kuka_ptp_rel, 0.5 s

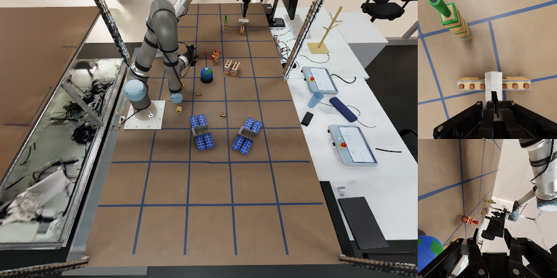R joints 103 -55 147 -255 -41 -119, 342 49 191, 43 88 -20, -14 29 95, 55. L joints -58 -141 -50 -77 90 -137, 767 685 117, 0 0 -100, 20 98 0, 0. Camera 434 -1131 991, -1 49 -87, 100 -1 -1

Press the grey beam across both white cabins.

L: PTP_REL {A1 -0.04, A2 -0.44, A3 1.04, A4 -1.23, A5 0.10, A6 -0.05}
L: GRIP(40.4)
